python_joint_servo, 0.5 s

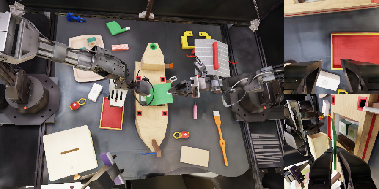R joints -2 -5 59 2 -30 89, 5 -61 123, 3 91 -42, 0 -42 -91, 5. L joints 0 3 31 1 57 6, 8 154 68, 0 0 -100, -99 12 0, 31. Camera -255 197 861, 31 -18 -93, -4 -98 18
right.servo_j([-0.038, -0.080, 1.031, 0.029, -0.531, 1.547])
right.gripper.move(0.005)
left.servo_j([-0.003, 0.050, 0.533, 0.016, 0.995, 0.112])
left.gripper.move(0.031)

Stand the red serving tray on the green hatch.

right.servo_j([-0.036, 0.038, 1.004, 0.073, -0.672, 1.532])
right.gripper.move(0.000)
left.gripper.move(0.030)
